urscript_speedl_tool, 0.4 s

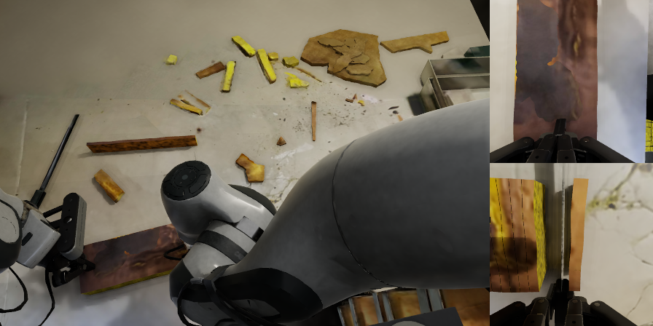R -57 738 102, 6 98 -18, 96 -1 29, 17. L -338 714 96, 26 95 -19, 25 -25 -94, 0. Camera 772, 0 90 43, 100 0 0

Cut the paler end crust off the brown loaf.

speedl(in_tool([-0.028, 0.089, -0.095, 0.00, 0.00, 0.00]), a=5) # right
rq_move(254) # right
speedl(in_tool([0.000, 0.002, 0.000, 0.00, 0.00, 0.00]), a=5) # left
rq_move(254) # left
